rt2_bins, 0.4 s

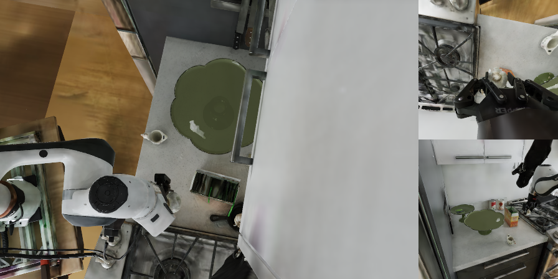R 554 -149 153, 18 -9 -98, 31 95 -3, 58. Camera 669 -170 1071, 5 18 -98, 97 -25 0

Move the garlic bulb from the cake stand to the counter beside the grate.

0 122 124 69 128 128 129 203
